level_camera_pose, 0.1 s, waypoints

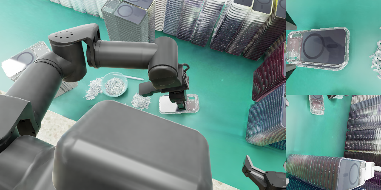R 358 644 69, 8 58 81, 99 0 -11, 107. L 160 776 303, 37 93 0, 1 0 100, 61. Camera 854, 0 92 38, 100 0 0
R590661267508558581599500489107 L540694326537593500501500600061

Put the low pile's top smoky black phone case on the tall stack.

L540698326537593500501500600102
